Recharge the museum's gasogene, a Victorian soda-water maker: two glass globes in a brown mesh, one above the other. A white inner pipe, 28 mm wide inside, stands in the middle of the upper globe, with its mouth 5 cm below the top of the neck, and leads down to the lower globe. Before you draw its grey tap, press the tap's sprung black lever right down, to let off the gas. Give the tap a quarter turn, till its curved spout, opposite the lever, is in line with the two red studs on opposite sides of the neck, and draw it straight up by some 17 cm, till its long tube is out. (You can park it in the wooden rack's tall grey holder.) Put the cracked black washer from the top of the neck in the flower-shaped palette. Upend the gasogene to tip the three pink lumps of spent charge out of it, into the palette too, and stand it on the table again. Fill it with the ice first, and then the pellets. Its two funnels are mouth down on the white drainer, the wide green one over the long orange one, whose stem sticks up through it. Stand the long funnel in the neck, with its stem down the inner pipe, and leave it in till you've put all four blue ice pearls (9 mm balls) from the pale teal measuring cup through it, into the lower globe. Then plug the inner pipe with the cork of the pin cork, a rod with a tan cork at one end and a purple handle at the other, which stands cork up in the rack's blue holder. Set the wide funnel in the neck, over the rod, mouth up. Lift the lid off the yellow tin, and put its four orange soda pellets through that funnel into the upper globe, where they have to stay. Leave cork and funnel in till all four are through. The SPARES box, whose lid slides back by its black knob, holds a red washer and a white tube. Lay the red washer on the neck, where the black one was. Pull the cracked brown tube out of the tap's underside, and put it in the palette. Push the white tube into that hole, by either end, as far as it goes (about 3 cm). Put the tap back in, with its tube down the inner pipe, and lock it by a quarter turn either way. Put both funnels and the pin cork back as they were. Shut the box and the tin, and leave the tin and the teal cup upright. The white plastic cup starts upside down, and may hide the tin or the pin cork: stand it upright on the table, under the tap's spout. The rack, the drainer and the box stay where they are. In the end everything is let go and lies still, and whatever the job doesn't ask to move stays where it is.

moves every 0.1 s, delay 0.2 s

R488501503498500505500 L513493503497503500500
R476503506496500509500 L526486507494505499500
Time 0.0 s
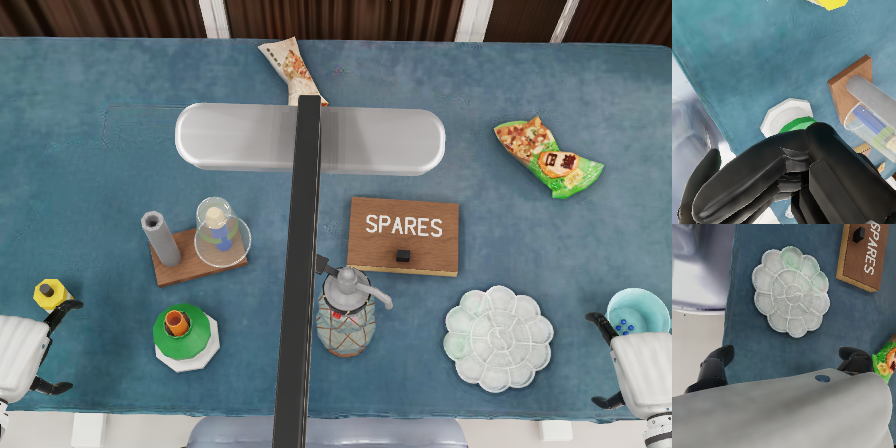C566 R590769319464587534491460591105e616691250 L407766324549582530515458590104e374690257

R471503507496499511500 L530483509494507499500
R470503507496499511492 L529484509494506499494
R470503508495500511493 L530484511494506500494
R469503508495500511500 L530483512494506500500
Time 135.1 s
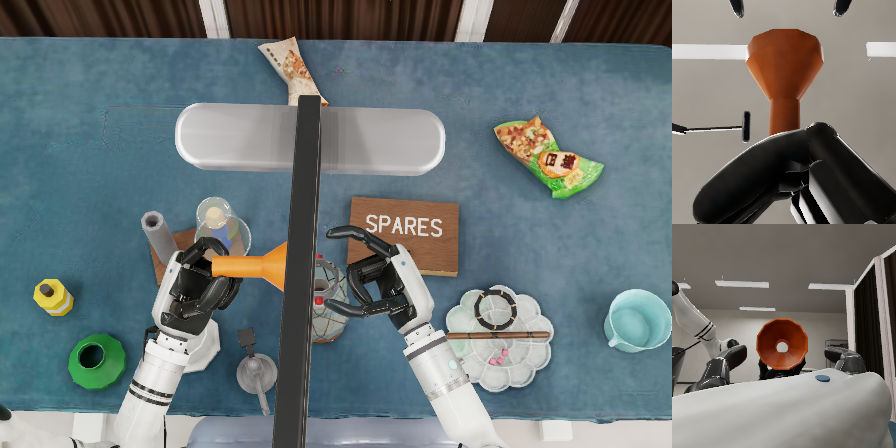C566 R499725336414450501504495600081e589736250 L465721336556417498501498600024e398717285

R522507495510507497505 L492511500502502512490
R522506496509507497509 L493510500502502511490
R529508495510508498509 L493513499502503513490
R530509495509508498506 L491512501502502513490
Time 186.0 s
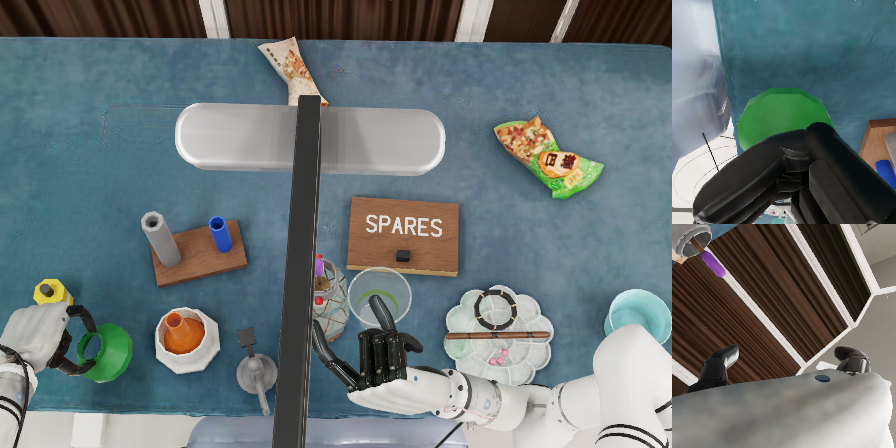C566 R502714318445496584434441453098e585708297 L411776326556582503491502600041e381677280

R497502500505499491500 L519482494500498482490
R499502500501499497500 L520483493500498482490
R500503499 L522484494500499482490
R500502499 L523484494500499482490
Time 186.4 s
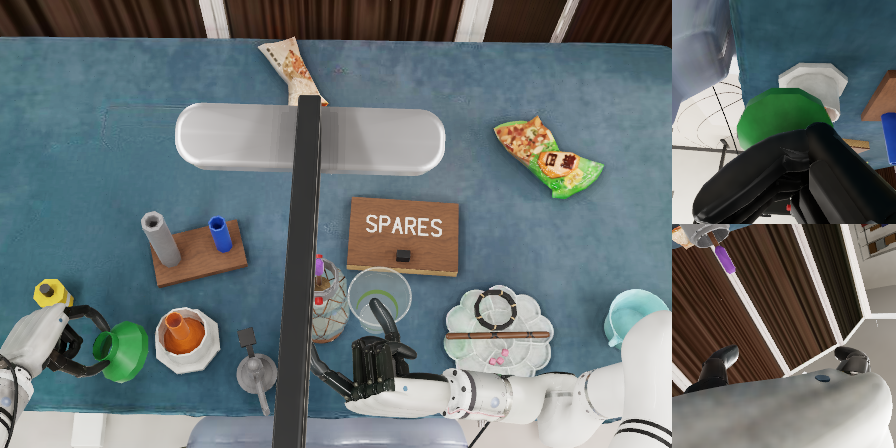C566 R501715317444498583426456449098e590700298 L418768324577564505488506599041e379674276

L524486494500499482490
L527487494499499481490
L528489495499500481490
L528489496500501481490
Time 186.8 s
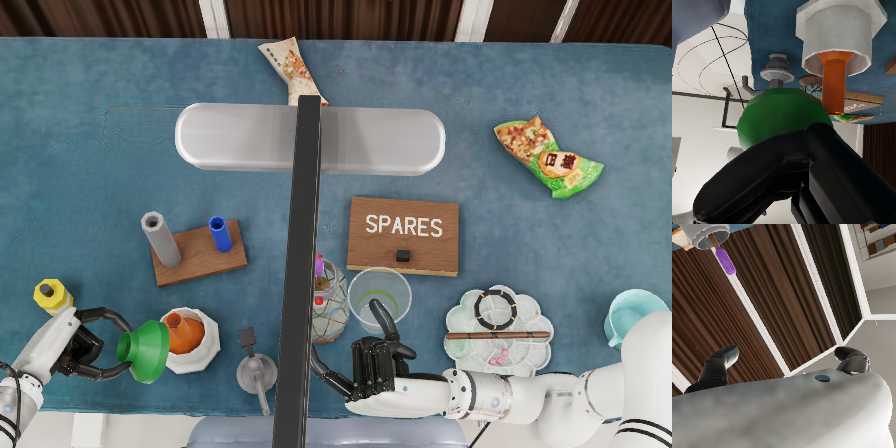C566 R501715317444498583426456449098e590700298 L429761322591541506488511599041e378676274

L528491496500501481490
L528491496499501481490
L529491497499501481490
L529491498499501481490
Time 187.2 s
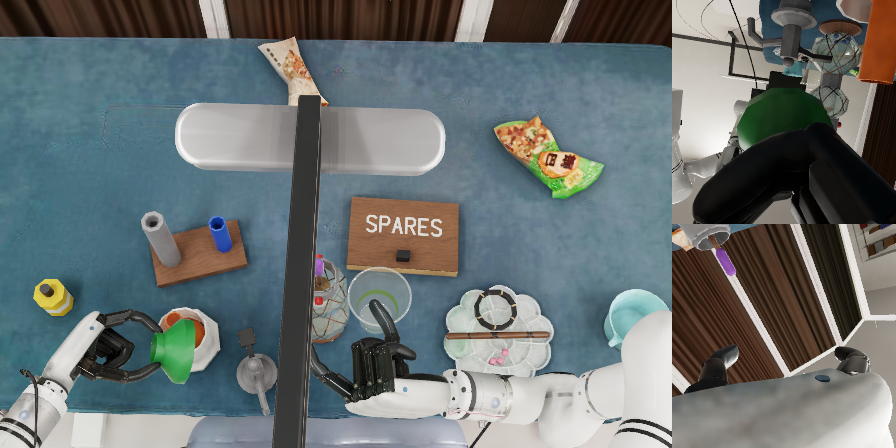C566 R501715317444499583426456449098e590699298 L440757320599514505493515599041e378683274

L529491498498501480490
L528492498498502481490
L528491499498502481490
L528490500498502481490
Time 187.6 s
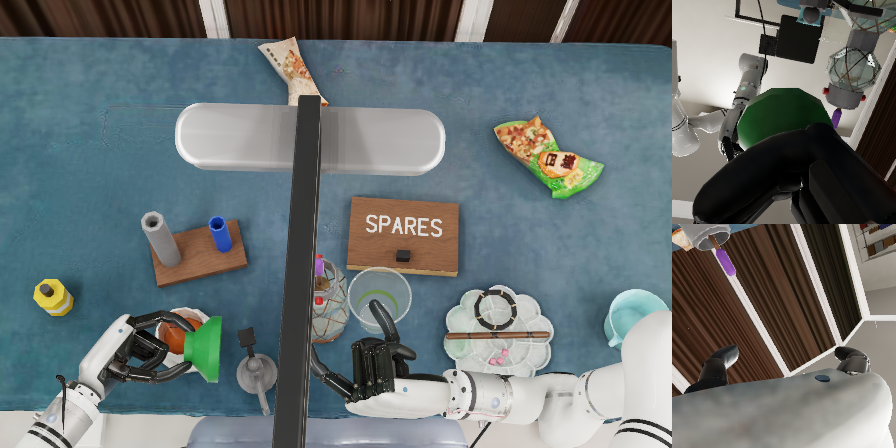C566 R501715317444499583426456449098e590699298 L451752319599486504499519598041e380692275

L528489500498503481490
L527489501498503481490
L527488502498503481490
L527487502497503481490
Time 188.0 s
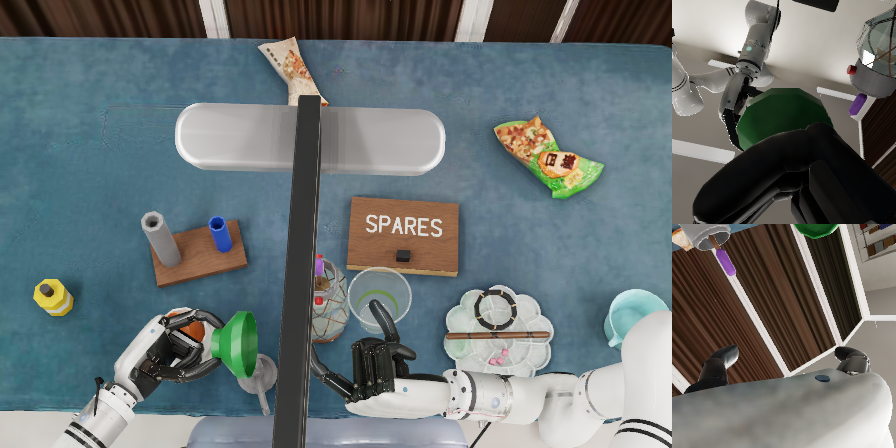C566 R501715317444499583426456449098e590699298 L462748319591459502508522597041e383702277

L525485502497503481490
L524484502496503481490
L524483502496503481490
L524482503496503481490
